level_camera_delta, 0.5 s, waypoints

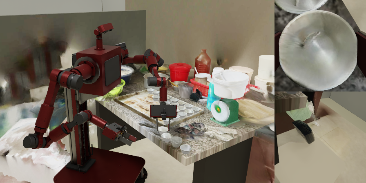R -30 741 1264, 86 36 -35, -24 -31 -92, 92. L 157 778 1470, -1 93 -36, -100 -1 0, 63. Camera 820, 0 34 94, 100 0 0

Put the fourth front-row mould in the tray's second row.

R500500500500500500500 L493448554500517500496
